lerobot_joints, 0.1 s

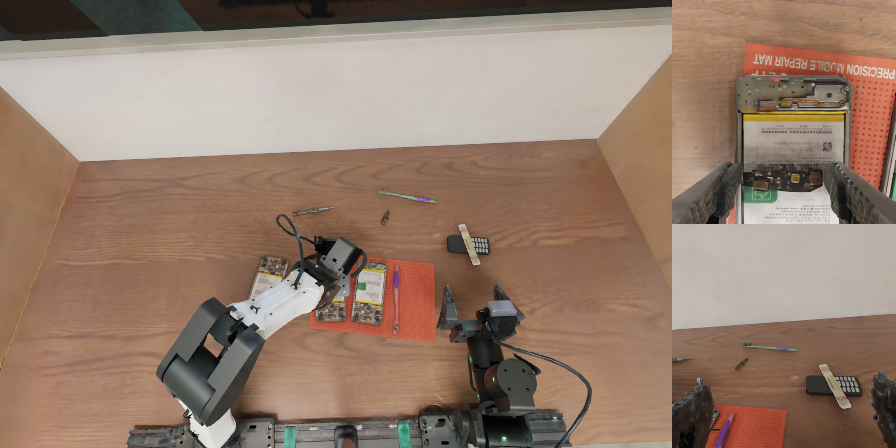R joints -3 1 2 -4 -3 2, 240 -255 193, 100 -1 -5, -1 -100 -3, 92. L joints -40 109 64 -26 -13 -34, 337 31 31, 39 -2 -92, -5 -100 0, 47. Camera 35 3 873, 48 0 -88, -3 -100 -2
{"right_j1.pos": -2.9, "right_j2.pos": 0.8, "right_j3.pos": 1.6, "right_j4.pos": -4.0, "right_j5.pos": -2.7, "right_j6.pos": 1.9, "right_grip.pos": 100, "left_j1.pos": -39.8, "left_j2.pos": 109.1, "left_j3.pos": 64.5, "left_j4.pos": -26.4, "left_j5.pos": -13.2, "left_j6.pos": -33.6, "left_grip.pos": 51}

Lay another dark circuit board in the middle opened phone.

{"right_j1.pos": -2.9, "right_j2.pos": 0.8, "right_j3.pos": 1.6, "right_j4.pos": -4.0, "right_j5.pos": -2.7, "right_j6.pos": 1.9, "right_grip.pos": 100, "left_j1.pos": -39.9, "left_j2.pos": 109.1, "left_j3.pos": 67.5, "left_j4.pos": -26.0, "left_j5.pos": -13.8, "left_j6.pos": -33.1, "left_grip.pos": 45}
